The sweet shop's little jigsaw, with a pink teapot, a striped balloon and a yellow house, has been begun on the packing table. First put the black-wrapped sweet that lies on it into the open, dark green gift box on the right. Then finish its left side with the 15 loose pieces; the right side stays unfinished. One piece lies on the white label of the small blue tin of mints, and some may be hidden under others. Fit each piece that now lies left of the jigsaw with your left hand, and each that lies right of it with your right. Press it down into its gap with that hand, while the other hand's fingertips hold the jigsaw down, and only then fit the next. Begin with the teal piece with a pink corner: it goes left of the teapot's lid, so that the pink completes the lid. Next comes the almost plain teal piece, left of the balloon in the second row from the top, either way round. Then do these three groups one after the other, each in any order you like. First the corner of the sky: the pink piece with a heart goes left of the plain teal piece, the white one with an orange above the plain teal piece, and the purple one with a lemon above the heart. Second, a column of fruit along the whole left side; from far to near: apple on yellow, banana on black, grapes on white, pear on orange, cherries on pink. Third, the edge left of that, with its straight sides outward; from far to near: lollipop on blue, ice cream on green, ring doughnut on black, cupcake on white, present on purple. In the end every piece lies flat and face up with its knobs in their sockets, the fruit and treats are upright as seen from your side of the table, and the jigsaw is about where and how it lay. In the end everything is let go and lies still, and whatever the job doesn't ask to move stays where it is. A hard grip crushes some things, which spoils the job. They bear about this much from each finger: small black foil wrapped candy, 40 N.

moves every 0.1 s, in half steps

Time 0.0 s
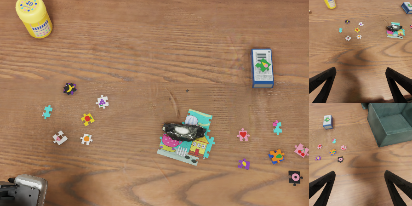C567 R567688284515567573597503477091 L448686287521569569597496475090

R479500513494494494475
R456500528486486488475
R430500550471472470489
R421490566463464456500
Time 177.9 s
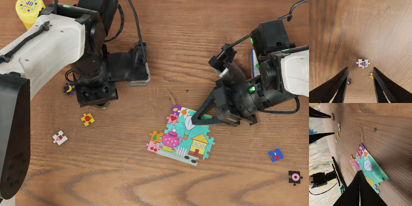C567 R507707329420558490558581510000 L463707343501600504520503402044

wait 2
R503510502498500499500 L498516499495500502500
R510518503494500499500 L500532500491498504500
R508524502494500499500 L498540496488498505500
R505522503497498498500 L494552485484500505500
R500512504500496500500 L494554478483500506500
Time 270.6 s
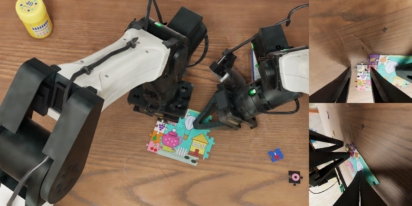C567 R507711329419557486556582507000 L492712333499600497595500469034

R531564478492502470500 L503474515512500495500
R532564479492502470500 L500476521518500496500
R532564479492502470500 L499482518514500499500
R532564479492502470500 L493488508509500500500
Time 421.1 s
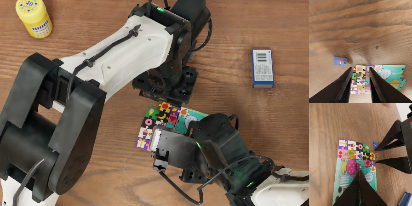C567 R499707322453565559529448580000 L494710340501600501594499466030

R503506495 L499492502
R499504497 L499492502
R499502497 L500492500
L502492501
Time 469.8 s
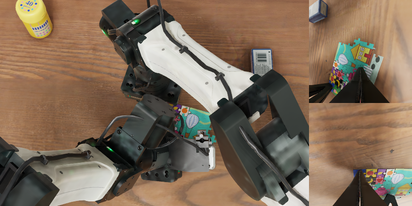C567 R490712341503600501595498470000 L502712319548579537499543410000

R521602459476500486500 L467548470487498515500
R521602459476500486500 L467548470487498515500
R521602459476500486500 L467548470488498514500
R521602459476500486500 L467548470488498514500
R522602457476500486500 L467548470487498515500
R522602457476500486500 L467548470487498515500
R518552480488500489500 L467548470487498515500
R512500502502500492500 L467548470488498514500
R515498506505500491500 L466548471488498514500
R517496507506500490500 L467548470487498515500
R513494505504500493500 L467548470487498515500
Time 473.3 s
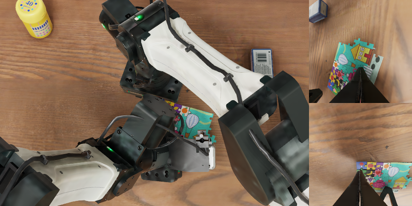C567 R489707341499600504595502469008 L502712319548579537499543410000

R518452496499490497540 L509466512509500492500
R565432486501480498540 L508460514512500491500
R607422482502474501521 L509456512512500491500
R642436472500470500510 L507456511512500491500
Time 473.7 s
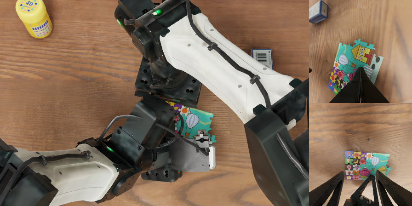C567 R500697336500600503597501476058 L502711319549579538499543410000

R658460472501468498500 L507456511512500491500
R658490456498462496500 L500440512502492492500
R654504442493456496500 L495422513492482493500
R634506422493444496500 L460394519475456491500
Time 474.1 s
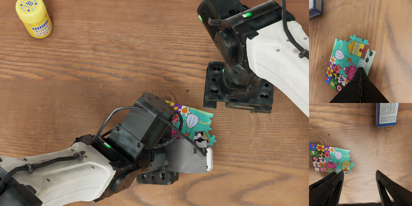C567 R526693328500600502599500488059 L499709316543585531501534406000

R613504405493434496500 L427376528463434488500
R555502398492426498500 L394394532458414490540
R507502398494422499500 L387418537457408492540
R503506426494440499500 L397446548460402498540
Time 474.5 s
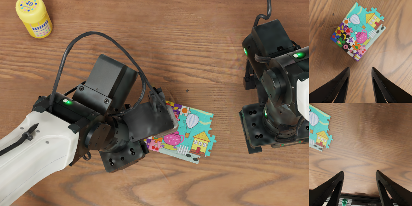C567 R537692311501600500598499519059 L479698316527595517541505409044

R513508448496458500500 L409460559463402504521
R517508475496476500500 L430472580467398514511
R511508488496486500500 L434482589467396522500
R506506497496492500500 L443484589478402527500
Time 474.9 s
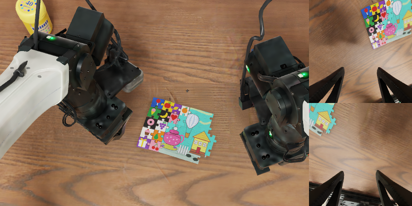C567 R537692306500600499595500532059 L468696324513599500580489441059

R505506498496494500500 L443484585488410530500
R505506498 L444482563497434526500
R505506498 L444484551505454519500
R505506498 L455484534508474514500
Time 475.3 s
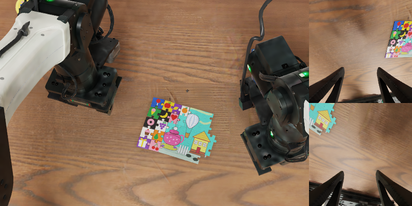C567 R538692306500600499594500534059 L461695332504600493595494470059

R503506499 L471484527510486510500
R501506498 L482486520511492509500
R500506500 L485486519509496508500
R501506498 L486486517510496506500
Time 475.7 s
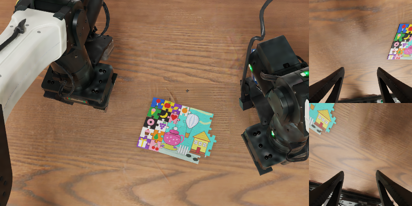C567 R538692306500600499594500534059 L460695332502600494596496473059

R500506500 L487486518510496506500
L489488515509498505500
L490488513507498504500
L494488510506498501500
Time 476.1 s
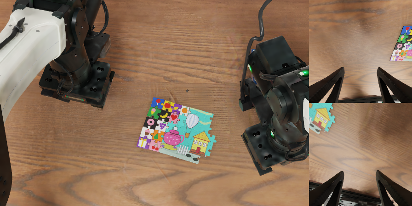C567 R538693306500600498594501534059 L459695334500600495597499474059

L499490506
L501492503
L502492504
L503492502
L503494502
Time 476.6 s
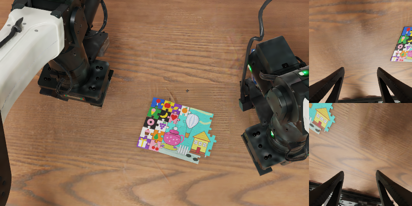C567 R538693306500600498594501534059 L458694334499600496597500475059

L503494502
L502498501
hold
hold
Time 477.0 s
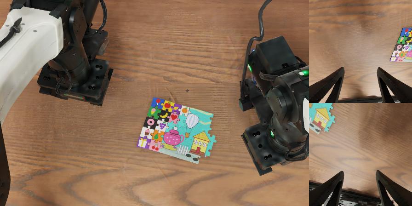C567 R538693306500600498594501534059 L458694334499600497597500475059

hold
hold
hold
hold
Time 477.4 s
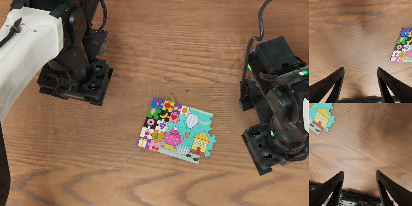C567 R538693306500600498594501534059 L458694334500600497597500475059

hold
hold
hold
hold
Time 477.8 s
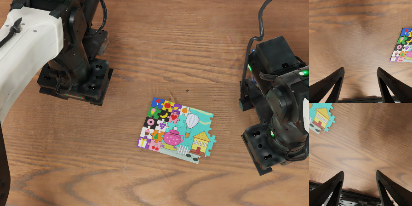C567 R538693306500600498594501534059 L458694334500600497597500475059

hold
hold
hold
hold
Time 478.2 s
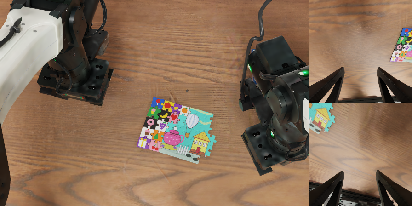C567 R538693306500600498594501534059 L458694334500600497597500475059

done
